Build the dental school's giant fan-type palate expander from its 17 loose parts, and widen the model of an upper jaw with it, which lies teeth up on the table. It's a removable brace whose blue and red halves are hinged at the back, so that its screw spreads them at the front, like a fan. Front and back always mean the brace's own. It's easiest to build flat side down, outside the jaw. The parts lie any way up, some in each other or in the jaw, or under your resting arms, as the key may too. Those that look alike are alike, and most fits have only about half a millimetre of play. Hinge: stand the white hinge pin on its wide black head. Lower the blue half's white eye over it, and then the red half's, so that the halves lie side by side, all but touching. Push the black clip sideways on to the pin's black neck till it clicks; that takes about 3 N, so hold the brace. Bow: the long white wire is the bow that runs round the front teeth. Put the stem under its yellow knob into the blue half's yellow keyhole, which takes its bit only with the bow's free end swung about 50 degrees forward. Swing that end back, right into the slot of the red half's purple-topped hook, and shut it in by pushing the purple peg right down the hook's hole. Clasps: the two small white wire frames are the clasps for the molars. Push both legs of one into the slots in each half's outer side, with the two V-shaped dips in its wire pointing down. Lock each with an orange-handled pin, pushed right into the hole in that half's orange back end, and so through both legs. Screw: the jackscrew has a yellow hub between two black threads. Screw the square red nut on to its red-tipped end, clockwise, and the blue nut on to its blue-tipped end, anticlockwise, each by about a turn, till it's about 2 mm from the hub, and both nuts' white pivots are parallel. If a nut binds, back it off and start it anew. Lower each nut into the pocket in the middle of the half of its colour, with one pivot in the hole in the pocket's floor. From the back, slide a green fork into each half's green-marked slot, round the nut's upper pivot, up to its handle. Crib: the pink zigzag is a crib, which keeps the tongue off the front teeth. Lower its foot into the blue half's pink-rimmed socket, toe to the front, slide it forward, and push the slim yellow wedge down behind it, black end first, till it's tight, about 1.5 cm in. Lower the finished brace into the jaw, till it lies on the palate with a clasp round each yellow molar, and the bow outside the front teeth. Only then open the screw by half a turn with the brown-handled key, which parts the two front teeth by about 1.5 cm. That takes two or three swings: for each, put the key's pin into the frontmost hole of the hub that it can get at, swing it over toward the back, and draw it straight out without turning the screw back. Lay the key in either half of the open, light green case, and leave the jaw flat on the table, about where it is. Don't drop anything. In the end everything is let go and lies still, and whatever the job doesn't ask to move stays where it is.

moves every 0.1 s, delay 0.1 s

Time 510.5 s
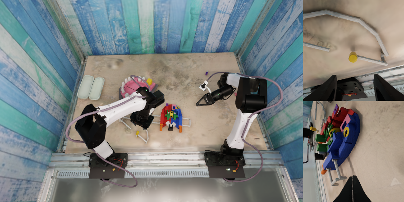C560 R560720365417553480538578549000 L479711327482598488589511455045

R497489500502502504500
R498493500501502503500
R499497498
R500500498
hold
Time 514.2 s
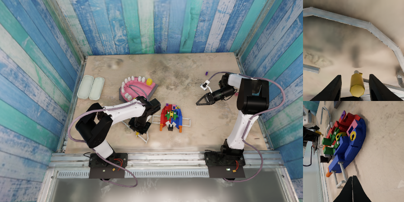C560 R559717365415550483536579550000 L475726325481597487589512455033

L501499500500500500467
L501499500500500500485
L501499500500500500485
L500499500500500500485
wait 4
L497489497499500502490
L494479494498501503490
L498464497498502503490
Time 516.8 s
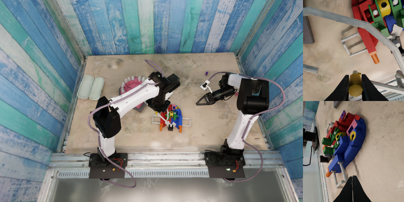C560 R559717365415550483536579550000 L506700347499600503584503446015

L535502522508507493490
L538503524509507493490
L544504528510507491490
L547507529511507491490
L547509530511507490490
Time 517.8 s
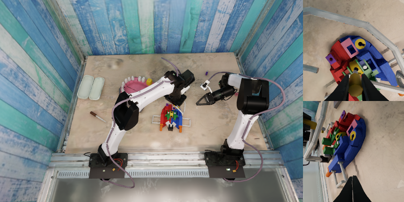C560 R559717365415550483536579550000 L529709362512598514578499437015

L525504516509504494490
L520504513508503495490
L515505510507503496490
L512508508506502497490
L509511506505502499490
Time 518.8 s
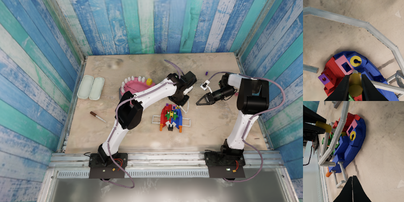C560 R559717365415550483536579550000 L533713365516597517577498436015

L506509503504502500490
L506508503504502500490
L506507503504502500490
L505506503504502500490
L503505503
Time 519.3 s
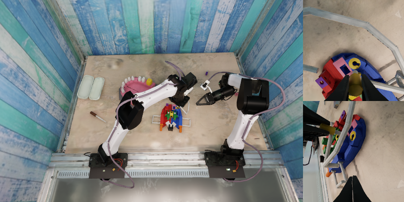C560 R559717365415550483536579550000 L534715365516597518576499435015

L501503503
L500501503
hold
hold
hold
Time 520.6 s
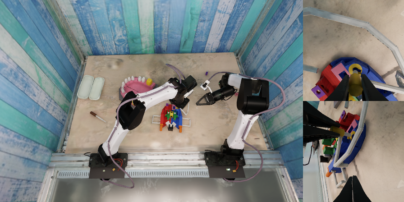C560 R559717365415550483536579550000 L534720365516597520575501434015

L502499501
L502498501
hold
hold
hold
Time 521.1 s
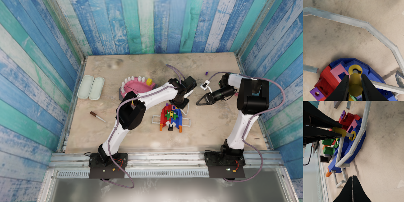C560 R559717365415550483536579550000 L535720366516597520575501434015

L501499500
L501500500
L501502500
L501505500
L501507500
L501507500
L501505499
L501504499
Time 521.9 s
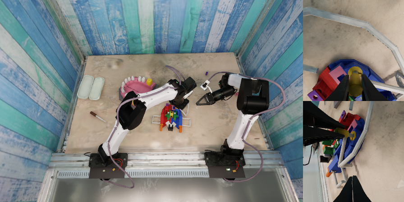C560 R559717365415550483536579550000 L535722366516596520575501434015

L501502499
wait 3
L501503500
L501505500
L501507500
L501509499
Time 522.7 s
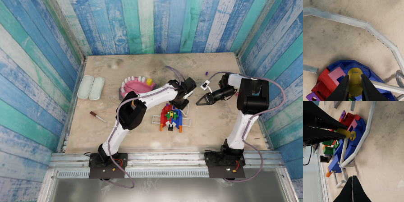C560 R559717365415550483536579550000 L535723366517596521575501434015

L501509499
L501508500
L501505500
L501503500
L501503500
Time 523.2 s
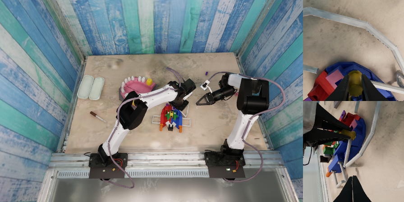C560 R559717365415550483536579550000 L535725366516597520575501434015

L501503500
L501503499
L501502500
L501503500
L501503500
L501502499
L501502500
L501502500
L500502500
L501502500
L499502500499495501490
L498502500499490501490
L497502500499486501490
L497502500499484501490
L496501501500483502490
L496501500500483502490
L496501500500483503490
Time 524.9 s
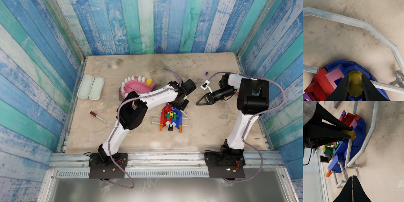C560 R559717365415550483536579550000 L535725366515596522584499446015

L496501500500483503490
L496501500500483503490
L496500500500482503490
L496500500499482503490
L496500499499483503490
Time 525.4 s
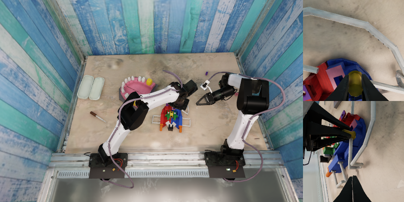C560 R559717365415550483536579550000 L534725366511596524593500462015

L497500499500486502490
L498500500500488502490
L498500500500491502490
L498500499500494503490
L498500499500496503490
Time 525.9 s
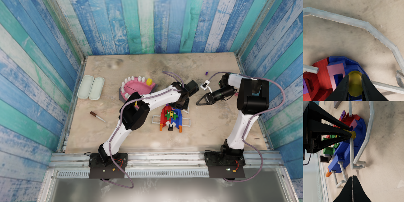C560 R559717365415550483536579550000 L534725366508596525596499472015

L498500499500497503490
L498500499500497502490
L498500499500498502490
L498500499
hold
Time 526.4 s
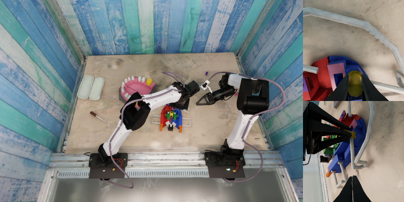C560 R559717365415550483536579550000 L534725366506596526597501475015

hold
hold
hold
L498500500500497501490
L498500500500494501490
L498500500500492500490
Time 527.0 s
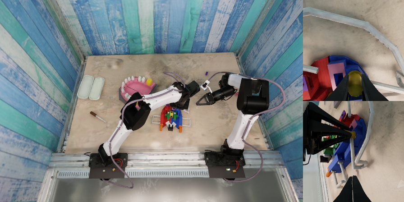C560 R559717365415550483536579550000 L534725366505596526597501477015

L498500500500491500490
L497500500500491500490
L498500500500491500490
L498500500500491500490
L498500500500491500490
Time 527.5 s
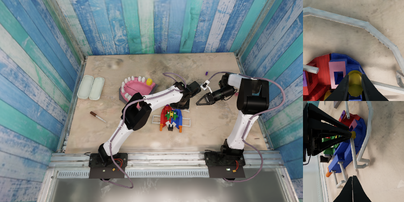C560 R559717365415550483536579550000 L534725366503596527599501487015

L498500500500491500490
L498500500500491500490
L498500500500490500490
L498500500500490500490
L498500500500489500490
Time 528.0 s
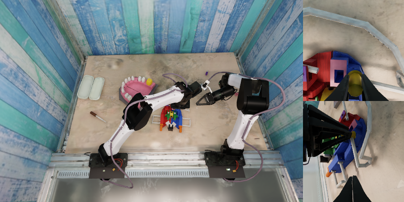C560 R559717365415550483536579550000 L534725366500596527600501498015

L498500500500489501490
L498500500500489501490
L498499500501489500490
L499500500501490500490
L500499501501491499490
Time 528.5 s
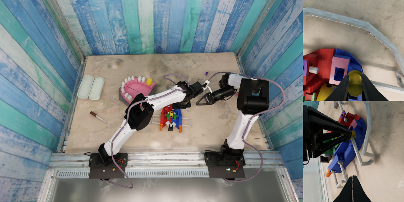C560 R559717365415550483536579550000 L534725366496596527599501511015

L500499501500494500490
L500499501500497500490
hold
hold
hold
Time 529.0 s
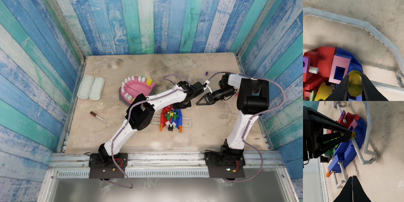C560 R559717365415550483536579550000 L534725366494596526599502515015

R502496501498499494540 L501499501501499499514
R504493503497498488540 L501500501501499499512
R508496511500499481528 L501500501501500499510
R512498518503500477506 L500496500
R512501521505501474500 L499495500
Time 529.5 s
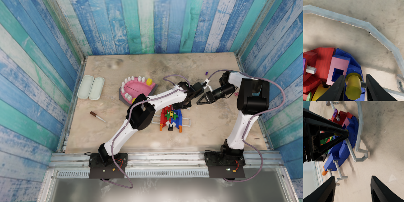C560 R562718367422560482546574548044 L534726367494596527599501516026

R513504527508502473500 L499496499
R515506532510505473500 L497489496499500501500
R516506535512507474500 L496482493
R516505539515509475500 L496475491
R516503543517510475500 L496469490499500501500
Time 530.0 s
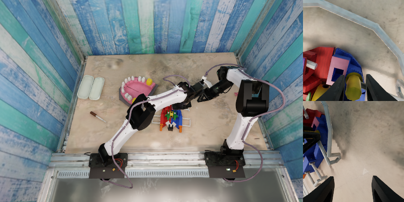C560 R567722374443581489568554550044 L534726366493596526599502516026

R515500545518512477500 L498461492499501500500
R516499546519513478500 L500455494500501499500
R516498546520515479500 L501457499500504495474
R515497545520516480500 L500464502500506493474
R515496543521517482500 L497471503500511491490
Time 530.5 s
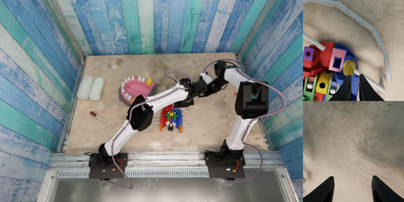C560 R571725386465593509585528545044 L536718365496596527599500514000

R515494543521518483500 L497467504500516487500
R515491544523519484500 L494465508502520483500
R515487546524519486500 L495464513505522480500
R514484546526519487500 L494467512507524479500
R513480546527520489500 L497470511508525478500
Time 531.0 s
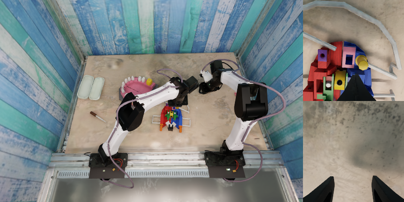C560 R576727396484595529595506531044 L528714364509597524600492495000

R512478545528521490500 L497472509510526478500
R512475545529521492500 L497472509512526478500
R511473544529521493500 L497472509515526479500
R512470544530521494500 L497471509517525479500
R511468543531521496500 L497472508519525480500
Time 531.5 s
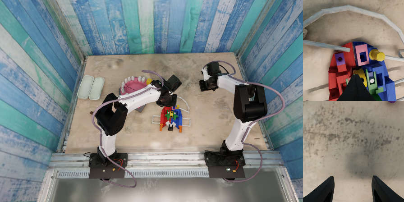C560 R579727405502587548599493510044 L519714364530592525593479469000

R510468541531521497500 L497472507520524480500
R510468539532521498500 L497472506521524481500
R509467538532522499500 L496472506523524481500
R509469536532522500500 L496473505525523482500
R509471534532521501500 L495473504526523482500
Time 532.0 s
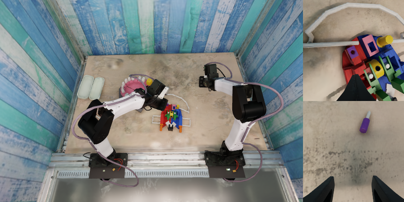C560 R582722413516573567599491486044 L510716362546583530580475445000

R509479531531520502500 L496473503527523483500
R509489528529520503500 L496472502528522483500
R506504521522516502500 L497472501529521484500
R503512515517512501500 L498472501529520485500
R502510511513508500500 L503470503526517487500
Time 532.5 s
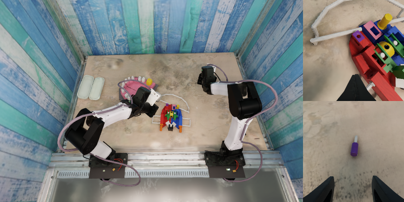C560 R584724419527559577595498469044 L502718358560572535565482426000

R501501510512506500500 L502471503524515488500
R500492511511505500500 L502472503523513489500
R500488511511505500500 L499475501521512489500
R500490509509504499500 L501475502518510490500
R500491509509504499500 L503475504515508491500
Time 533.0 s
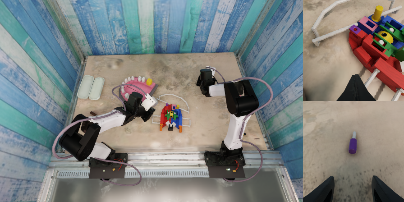C560 R585727419528557577594499466044 L498720356566565538556492418000

R499492509508504499500 L505475504513507491500
R499493508507503499500 L504478503512506492500
R500493507506502500500 L502480502510505493500
R500492506505502500500 L501481502510505493500
R500493505504501501500 L502479503510504493500
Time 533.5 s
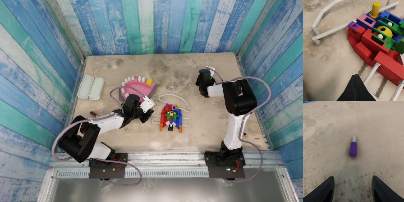C560 R585726421531552579593500463044 L497720355567563539554495416000

R500496503 L504478504509504493500
R499498502 L506476504509504493500
L507476505509504492500
L507476505509504493500
L507477505508504493500
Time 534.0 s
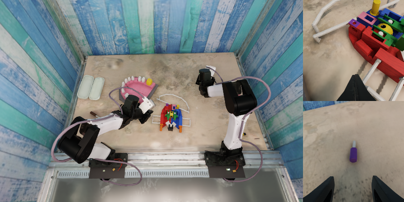C560 R585725421532550580593501463044 L496720354568561540553496415000

L506480504507504494500
L504486503505503496500
L503493502503502498500
L502497501
L500498501
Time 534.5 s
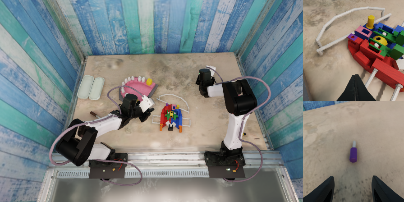C560 R585725421532550580593501463044 L498715355573555541550499413000

hold
hold
R504504507500501500495
R510509514499503500495
R512513520499504500490
R512514519499504500490
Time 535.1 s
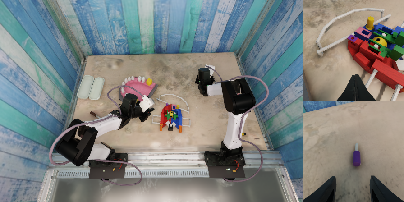C560 R584726426532550581593502462036 L498715355573555541550499413000

R512511511499504499494
R511510508
R510509508498501499500
R510506507
R511506506
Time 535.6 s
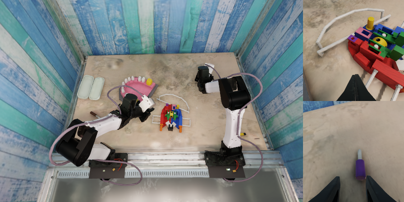C560 R586729431533550580592502460031 L498715355573555541550499413000

R510507505
R508509505
R507509503
R507509503
R508508504
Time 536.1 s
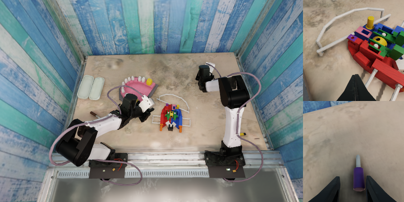C560 R588731434534550580592503460031 L498715355573555541550499413000

R509508505
R508508502
R507506500498500498500
R505505498498500498500
R504504498498500498500
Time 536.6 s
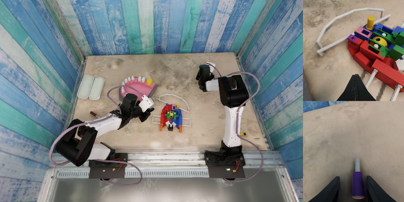C560 R589732435534550580591503459031 L498715355573555541550499413000

R505504498
R505504498498500498500
R504504498
R504503498
R503503499
R501502499
R501502499
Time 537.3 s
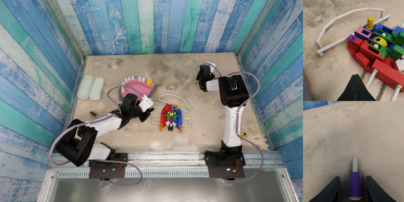C560 R590732435534550579591502460031 L498715355573555541550499413000

hold
hold
R500500499500500500491
R500500499500500500491
R500500499500500500483
R500500499500500500485
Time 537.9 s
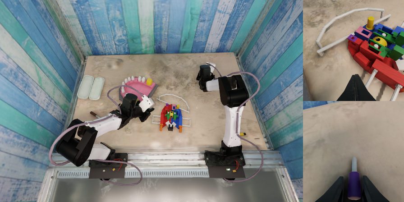C560 R590732435534550579591501460016 L498715355573555541550499413000

R500501499499500500488
R500500499499500500490
R500500499500500500495
R500500499500500500495
R500501499499500500495
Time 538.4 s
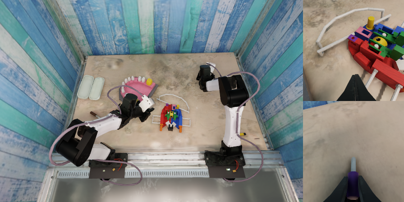C560 R590732435534550579591501460012 L498715355572555541550499413000

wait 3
R500495497497500501490
R499489494495500502490
R486481490493498508490
R472473485490497514490
R459470483490496521490
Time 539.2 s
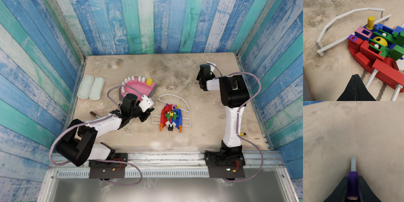C560 R589732433533557575591501460012 L498715355572555541550499413000

R452467485492497525490
R457470490496497521490
R457471489496498521490
R457471486494500522490
R465470490496500519490
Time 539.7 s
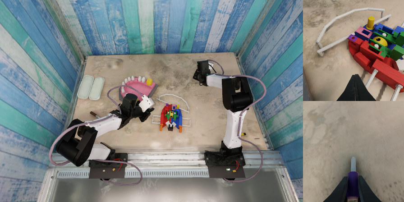C560 R577729427517573566590515460012 L498715355572555541550499413000

R460464488496501520490
R457463485495502521490
R464466488496502518490
R461466485494502519490
R459467480492503520490
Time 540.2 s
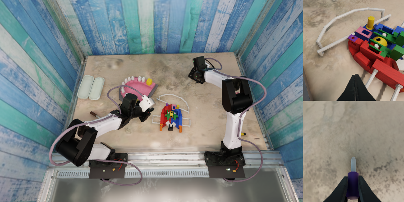C560 R565725422504582558586527456012 L498715355572555541550499413000

R466468483494503517490
R462467480492503518490
R459467476490504519490
R467468481493504516490
R464470477490505516490
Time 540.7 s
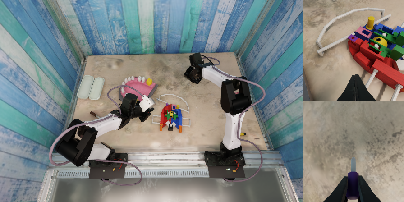C560 R554721416491588546578535448012 L498715355572555541550499413000

R462472472487506517490
R458470469485507518490
R455473465482508518490
R457480459478509517490
R459485457476510516490
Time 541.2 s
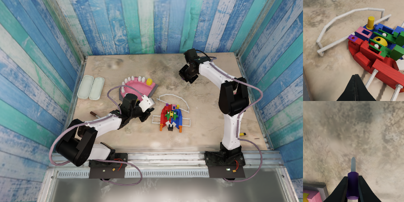C560 R541713407479592533568538437012 L498715355572555541550499413000

R462491455473511514490
R463498453471511512490
R464500452470512511490
R464499451470512510490
R466496452470512508490
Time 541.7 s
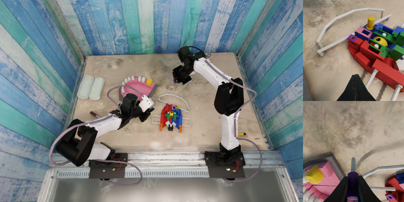C560 R528709395468594512555528421012 L498715355572555541550499413000

R466494454471512507490
R476496463477509505490
R479499464478509504490
R480500466479508503490
R481500472482507503490
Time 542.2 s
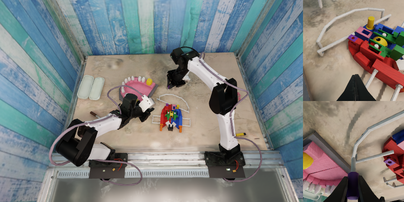C560 R520707386463593495544513411012 L498715355572555541550499413000

R481502476485505503490
R483505480488504503490
R487508484490503502490
R490510485491502501490
R493512486492501500490
